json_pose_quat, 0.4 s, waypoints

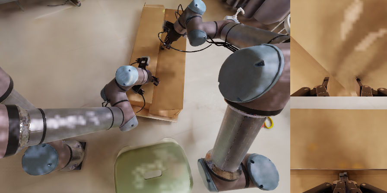R 679 -74 81, 5 41 -91, 99 -13 -1, 0. L 448 -17 96, 46 -37 -81, 60 80 -2, 50. Camera 76 1 756, 35 4 -94, 5 -100 -2
{"right": {"position": [0.679, -0.074, 0.081], "rotation": [0.143, -0.735, -0.644, -0.158], "gripper": 0.000}, "left": {"position": [0.448, -0.017, 0.096], "rotation": [0.289, 0.299, 0.903, -0.106], "gripper": 0.050}}

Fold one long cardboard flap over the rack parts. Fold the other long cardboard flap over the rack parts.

{"left": {"position": [0.447, -0.018, 0.089], "rotation": [0.290, 0.303, 0.902, -0.103]}}
